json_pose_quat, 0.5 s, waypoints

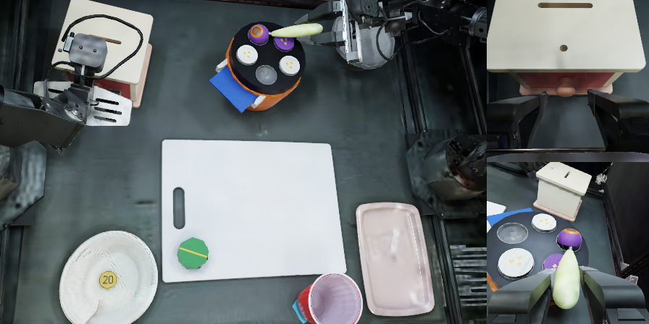R 248 -101 154, 7 85 -51, 96 8 27, 23. L 132 281 73, 63 -13 -77, -19 -98 2, 45. Camera -249 213 854, 30 -24 -92, -7 -97 23
{"right": {"position": [0.248, -0.101, 0.154], "rotation": [0.271, -0.538, -0.684, -0.411], "gripper": 0.023}, "left": {"position": [0.132, 0.281, 0.073], "rotation": [0.040, 0.936, -0.087, 0.339], "gripper": 0.045}}

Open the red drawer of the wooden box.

{"right": {"position": [0.242, -0.100, 0.169], "rotation": [0.355, -0.630, -0.576, -0.381], "gripper": 0.010}, "left": {"position": [0.135, 0.281, 0.070], "rotation": [0.026, 0.932, -0.094, 0.348]}}
